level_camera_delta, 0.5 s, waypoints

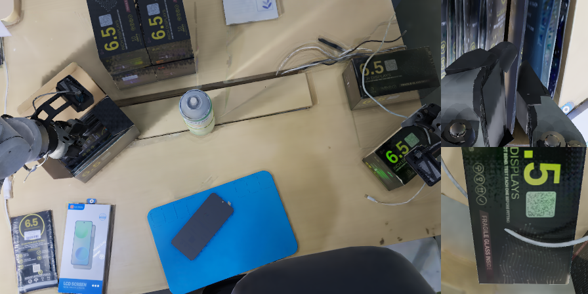R 408 967 209, -16 98 -13, -63 0 78, 120. L -287 1007 232, 31 92 25, 75 -8 -66, 0. Camera 1148, 0 98 21, 100 0 0

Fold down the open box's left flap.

R500500500500500500501 L416499408482471489501
